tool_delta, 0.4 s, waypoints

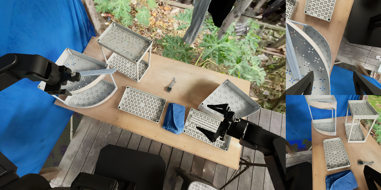R 239 627 129, -78 40 48, 53 0 85, 99. L -306 614 253, 24 97 -1, -5 0 -100, 59. Camera 1026, -1 94 34, 100 1 0

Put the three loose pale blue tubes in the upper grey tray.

R500500500500500500501 L502505500499500501501
